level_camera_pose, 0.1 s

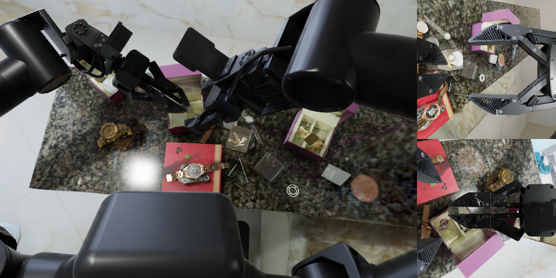R -30 550 241, -45 87 21, 43 1 90, 79. L -67 578 259, 78 50 -37, -43 0 -91, 11. Camera 761, -1 96 29, 100 1 0
R493637310455587521543501590079 L483645315578550463457500409011

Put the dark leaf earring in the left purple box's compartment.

R493637310455587521543501590080 L479644320575556465454505411006
